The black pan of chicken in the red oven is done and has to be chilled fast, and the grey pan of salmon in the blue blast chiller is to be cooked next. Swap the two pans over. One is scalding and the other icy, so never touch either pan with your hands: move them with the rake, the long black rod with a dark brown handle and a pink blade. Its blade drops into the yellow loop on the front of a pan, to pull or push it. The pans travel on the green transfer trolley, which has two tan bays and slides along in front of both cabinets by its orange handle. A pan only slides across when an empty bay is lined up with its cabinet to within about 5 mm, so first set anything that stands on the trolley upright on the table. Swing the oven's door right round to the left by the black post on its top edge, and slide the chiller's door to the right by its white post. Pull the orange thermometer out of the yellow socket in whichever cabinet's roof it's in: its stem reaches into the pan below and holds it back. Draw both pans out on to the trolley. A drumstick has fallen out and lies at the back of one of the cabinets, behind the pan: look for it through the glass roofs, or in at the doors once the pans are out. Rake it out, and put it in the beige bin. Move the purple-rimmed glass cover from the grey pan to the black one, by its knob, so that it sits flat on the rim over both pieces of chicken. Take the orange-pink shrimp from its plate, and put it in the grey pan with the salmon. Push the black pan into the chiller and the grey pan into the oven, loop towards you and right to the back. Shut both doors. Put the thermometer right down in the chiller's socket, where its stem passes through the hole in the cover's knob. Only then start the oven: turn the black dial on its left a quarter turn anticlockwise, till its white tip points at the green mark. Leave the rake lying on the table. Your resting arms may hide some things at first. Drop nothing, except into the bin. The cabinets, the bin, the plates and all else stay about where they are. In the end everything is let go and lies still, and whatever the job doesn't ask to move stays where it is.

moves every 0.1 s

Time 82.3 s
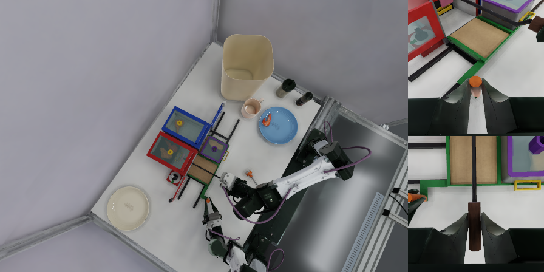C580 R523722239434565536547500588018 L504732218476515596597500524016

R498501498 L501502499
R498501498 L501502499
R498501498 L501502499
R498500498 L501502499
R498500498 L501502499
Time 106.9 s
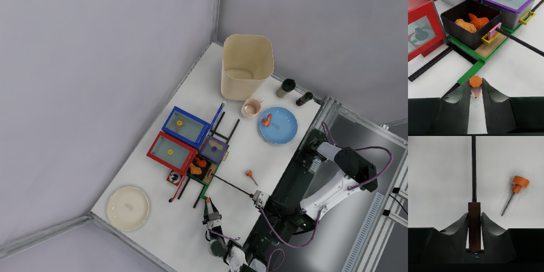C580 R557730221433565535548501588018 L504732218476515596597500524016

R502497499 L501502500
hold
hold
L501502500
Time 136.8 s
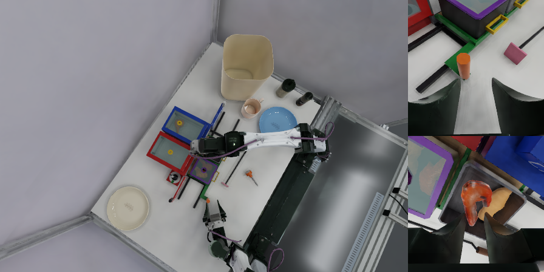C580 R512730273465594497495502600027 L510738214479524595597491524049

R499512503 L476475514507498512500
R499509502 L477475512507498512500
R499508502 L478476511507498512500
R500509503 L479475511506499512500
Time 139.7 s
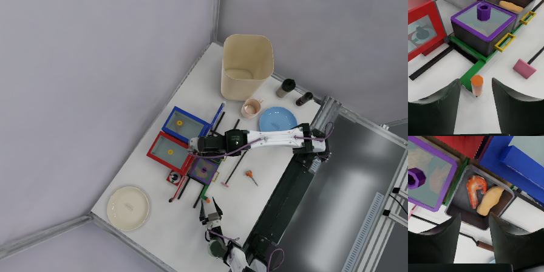C580 R510720274461592498496501600043 L504732217476516596597499525049

R541480510496484505500
R549494512494479509500
R537489515492477518500
R523488515491476525500
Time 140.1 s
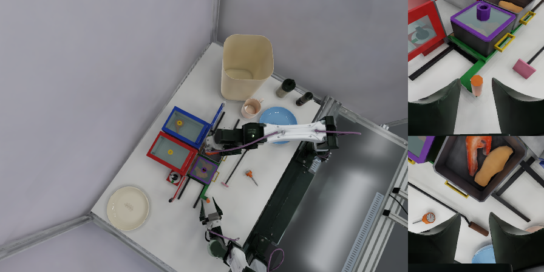C580 R530722278465593488482506598043 L504732217476516596597499525049

R520492512490474526500
R521496509490472526500
R523498509491472525500
R525498508491472525500
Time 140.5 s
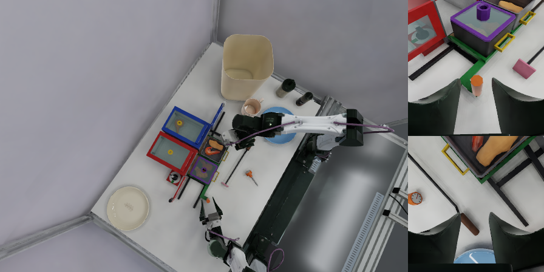C580 R541725283456585472462511592043 L504732217476516596597499525049

R526497507491471525500
R528497506491471525500
R531498505491470524500
R533500504491470524500
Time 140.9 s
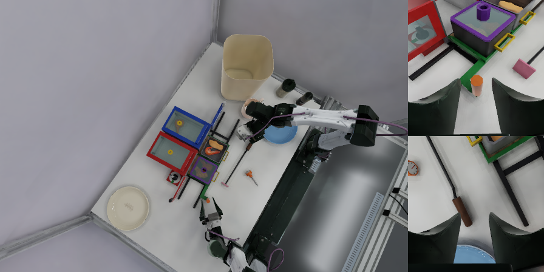C580 R551728288452576456442510581043 L504732217476516596597499525049

R533500502491471523500
R527498496492476519500
R525499491492478517500
R522500488492480515500
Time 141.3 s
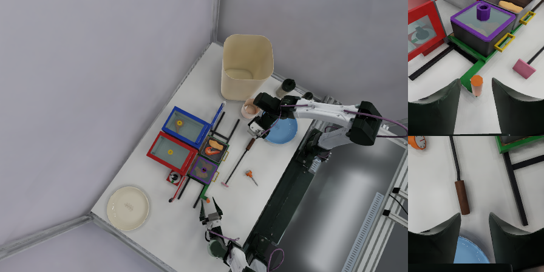C580 R558730291452567444427504568043 L504732217476516596597499525049

R523503488492482513500
R520504489492486510500
R513506485492490507500
R508506483492493505500
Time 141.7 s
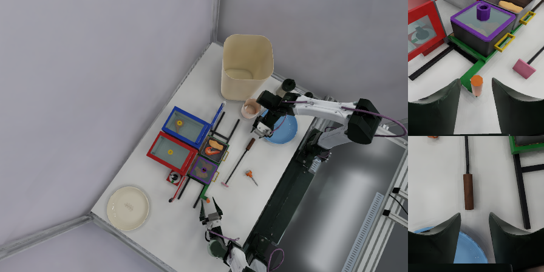C580 R562732292454563438419499559043 L504732217476516596597499525049

R504505482493496503500
R501505483493498503500
R499505484494498503500
R498505483494498503500
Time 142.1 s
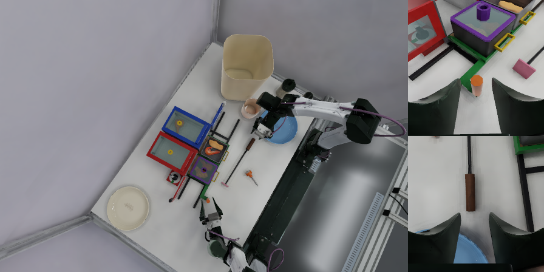C580 R563734291454562437419498558043 L504732217476516596597499525049

R499504483493498502500
R500503484493499502500
R502501486493500501500
R503499487493499501500
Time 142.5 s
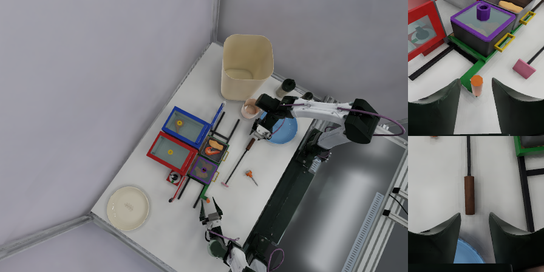C580 R561735289454562437418498558043 L504732217476516596597499525049

R503498487493499501500
R503498487493499501500
R503498487493499501500
R503498488494499501500
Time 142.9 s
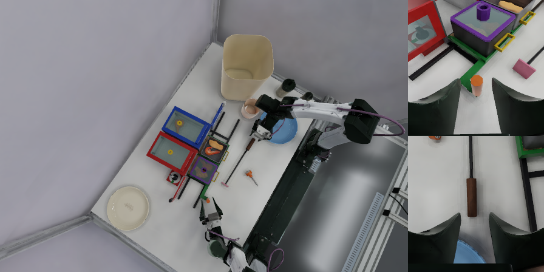C580 R562735288454560435418499557043 L504732217476516596597499525049

R502498492495499501500
R500497496
R500498498
hold
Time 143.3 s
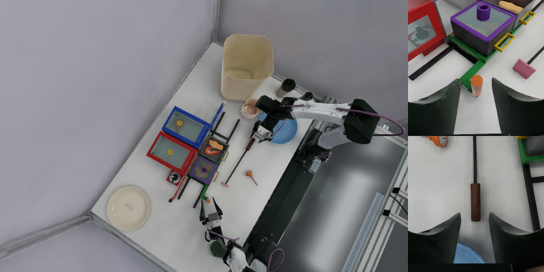C580 R562735286453557432418501557043 L504732217476516596597499525049

hold
hold
hold
R496508495
R491515489
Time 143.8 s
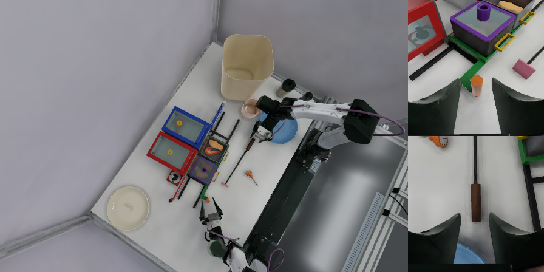C580 R562735286453557432418501557043 L504732217476516596597499525049

R487520485 L500500500500499500461
R484522485 L500500500500499500461
R483520490 L500500500500499500472
R483518493502502501500 L498500499500499501495
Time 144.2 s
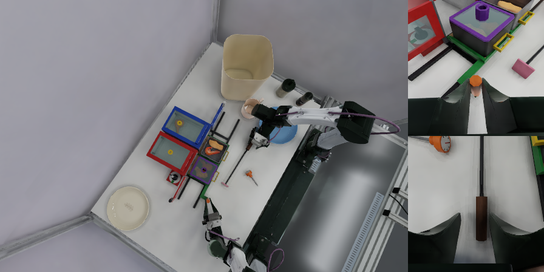C580 R560741278456556430416503555043 L504732217476516596597499524016

R486512498503503501500 L497500498500498501495
R490507502503503501500 L498500499500498501494
R493505505503503501500 L494502490500499501504
R495504506503502500500 L490504481
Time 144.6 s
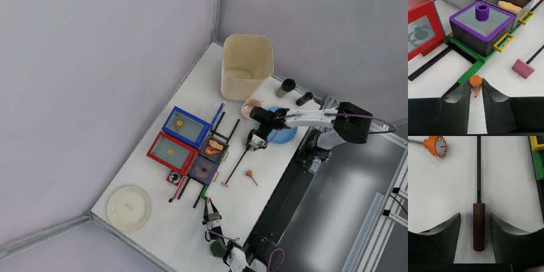C580 R558742277454555430417502556043 L504732217476516596597499524016

R496504506503502500500 L485504470
R497504505503501499500 L480504462
R498504505503501499500 L480504460
R499503504 L481504462498500500500
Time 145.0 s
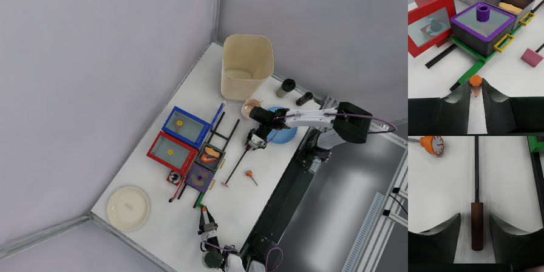C580 R557743278454556431417501556043 L499731207475514596597499525016

R498502503 L487504473
R498500502 L489504476
R498499501 L490504479
R498498501 L489504478
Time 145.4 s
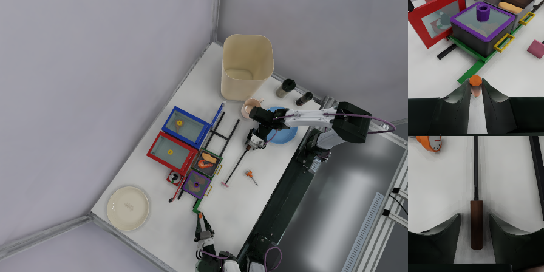C580 R557744278454557432418501557043 L495731201475515596597499525016

R498498501 L490504479
R498498500 L493504486
R498498500 L494504488
L494503489
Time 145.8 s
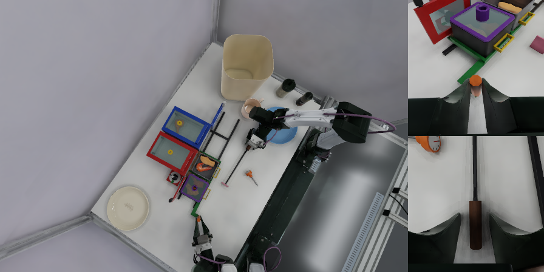C580 R557744279454557432418501557043 L493731197476515596597499524016

L493504487
L493504485
L493503486
L493503486
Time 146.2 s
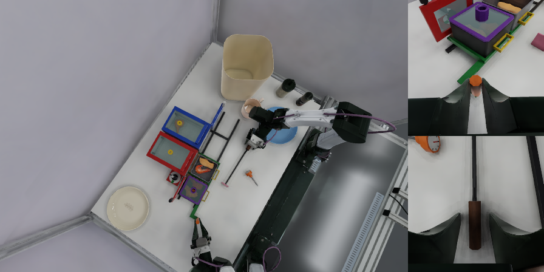C580 R557744279454557432418500557043 L492731194476515596597499524016

L494504489
L496504491
L497503493
L497503494
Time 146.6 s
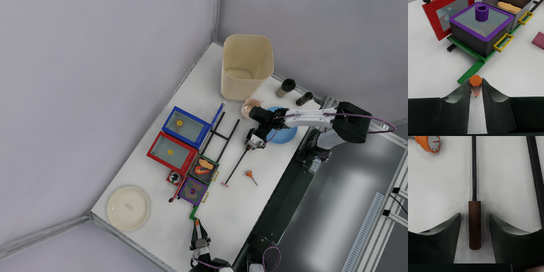C580 R557744279454557432418500557043 L491731193477515596597499524016

L497503494
L497503494
L497503495
L498503496
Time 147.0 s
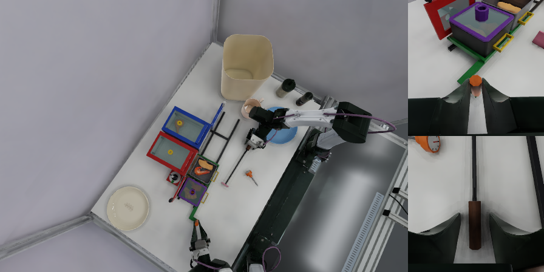C580 R557744279454557432418500557043 L491731192477515596597499524016

L499503498
L499503498
L499503499
L500503499
L500502500
L500502500
L500502500
L500502499
L500502500
L500502500
L500502500
L500502500
L500502500
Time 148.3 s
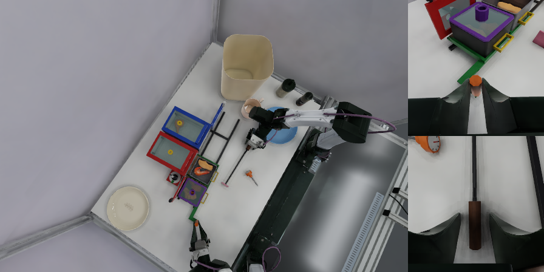C580 R557744279454557432418500557043 L491731192477515596597500524016

R500500500500500500460 L500502500
R500500500500500500460 L500502500
R500500500500500500469 L500502500
R500500500500500500483 L500502500
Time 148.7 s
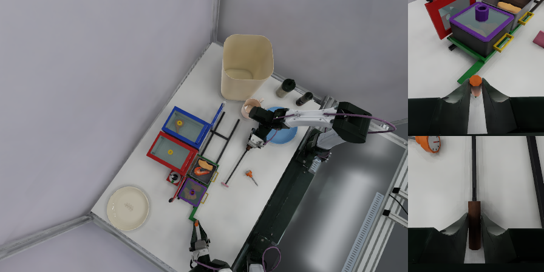C580 R557744278454557432418500557018 L491731192477515596597500524016

R500500500500500500483 L500502500
R500500500500500500483 L500502500
R500485500 L500502500
R500469500 L500502500
R501450500 L500502499
R501434500501501502490 L500502499
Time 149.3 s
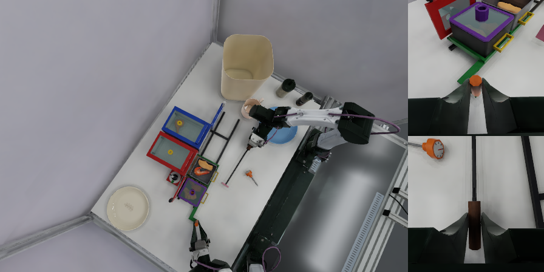C580 R557739279455558432418502557018 L491731192477515596597500524016

R513444490501509501490 L500502500
R527463480500517498490 L500502500
R537485470498524495490 L500502500
R535496471499529494490 L500502500
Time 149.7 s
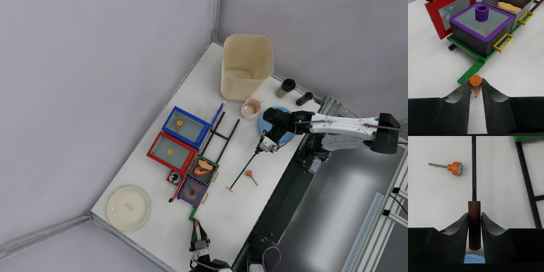C580 R565724271448557437423500564018 L491731192477515596597500524016

R523497475500533496490 L500502500
R515495478500536498490 L500502500
R509494477500538499490 L500502500
R506494478499540499490 L500502500
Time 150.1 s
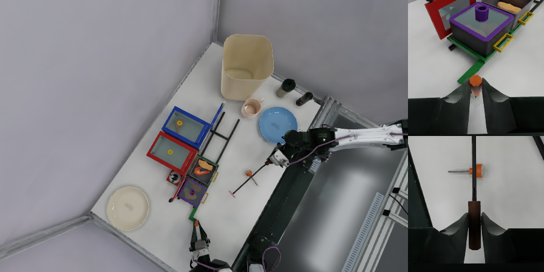C580 R575723257439561449438503578018 L491731192477514596597500524016

R501494478499542500490 L500502500
R497495480499545500490 L500502500
R492494481500547502490 L500502500
R487490481499548504490 L500502500
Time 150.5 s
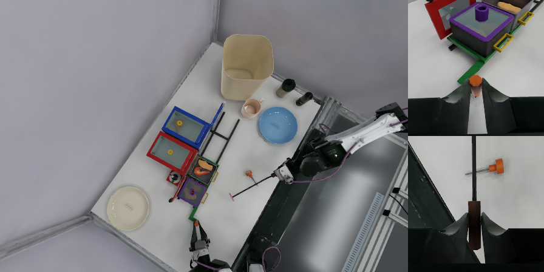C580 R582726244434567466457503590018 L491731192477514596597500524016

R479482479499549507490 L500502500
R475477477498549509490 L500502500
R473476475498548510490 L500502500
R473478475498546510490 L500502500
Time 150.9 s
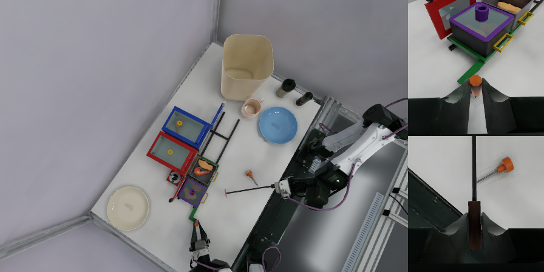C580 R579724231430570491489501599018 L491731192477514596597500524016

R477482489498536510490 L500502499
R478485491500534510490 L500502500
R479485493501532509490 L500502500
R479485490502527509490 L500502500
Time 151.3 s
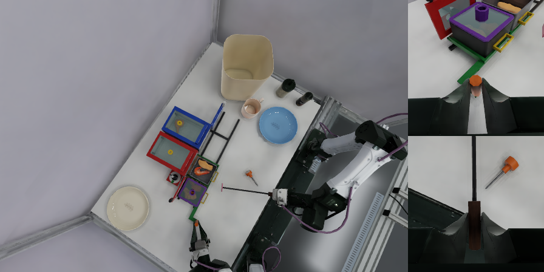C580 R576722224430571508513502599018 L491731192477514596597500524016

R480487491502524509490 L500502500
R483488500504522509490 L500502500
R482486500504520509490 L500502500
R483487500504517509490 L500502500
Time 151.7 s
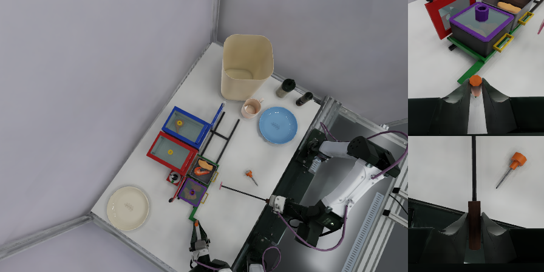C580 R572722216433572521532503595018 L491731192477514596597500524016

R485488504505514509490 L500502500
R488488508505511509490 L500502500
R487487508506509509490 L500502500
R487488507506508509490 L500502500
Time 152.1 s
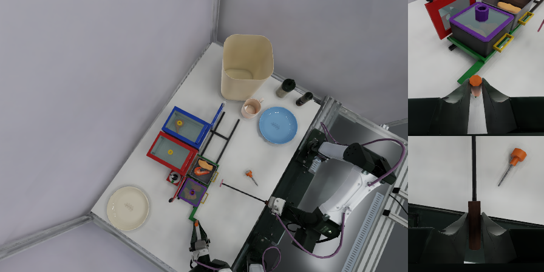C580 R572722214436572526540502592018 L491731192477514596597500524016

R485488504506508509490 L500502500
R485488503506508509490 L500502500
R486489505506508509490 L500502500
R488488508506506509490 L500502500
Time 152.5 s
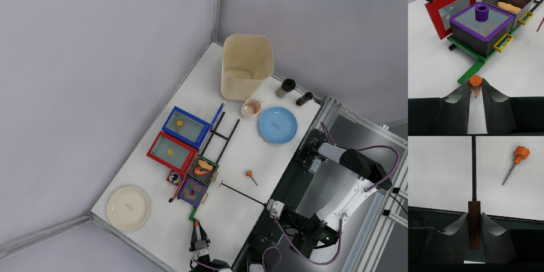C580 R570722211438572529545502590018 L491731192477514596597500524016

R489488511506504510490 L500502500
R489488512506503510490 L500502500
R489488511505502510490 L500502500
R489488510505502510490 L500502500
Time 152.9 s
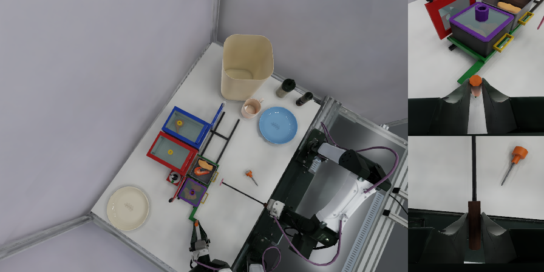C580 R570721212437572531546502589018 L491731192477514596597500524016

R489489510505502509490 L500502500
R491490509505502508490 L500502500
R493492507504501506490 L500502500
R494494504503501505490 L500502500
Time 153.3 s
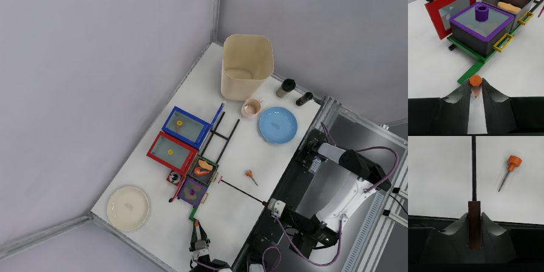C580 R568720214435567534547501588018 L491731192477514596597500524016

R496496502501500503490 L500502500
R498497500 L500502500
L500502500
L500502500
